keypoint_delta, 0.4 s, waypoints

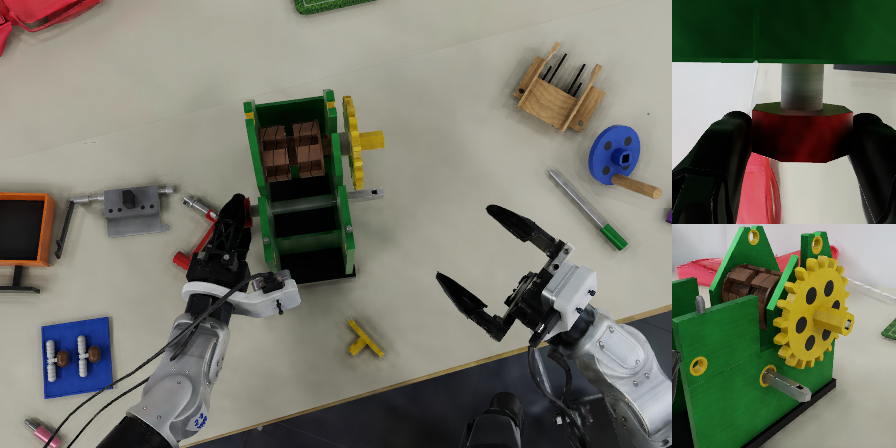R 132 672 150, -79 -11 61, 61 1 79, 81. L -106 764 209, 22 22 95, 2 97 -23, 32. Camera 835, 0 97 25, 100 0 0

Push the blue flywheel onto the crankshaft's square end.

R500500501497500495502500502 L513500501498469507500532492
